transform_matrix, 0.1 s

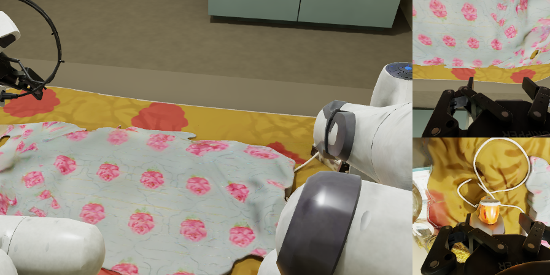R 326 -360 236, 10 -10 -99, 16 98 -8, 88. L 347 434 399, 46 -1 -89, -2 100 -2, 88. Camera -318 -101 916, 75 13 -65, 17 -99 0
right matrix: -0.982 0.161 0.096 0.326 0.152 0.984 -0.098 -0.360 -0.110 -0.082 -0.991 0.236; gripper: 0.088
left matrix: -0.888 -0.021 0.460 0.347 -0.028 1.000 -0.009 0.434 -0.460 -0.021 -0.888 0.399; gripper: 0.088

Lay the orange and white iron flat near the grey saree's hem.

right matrix: -0.982 0.163 0.091 0.327 0.154 0.984 -0.093 -0.364 -0.105 -0.077 -0.991 0.183
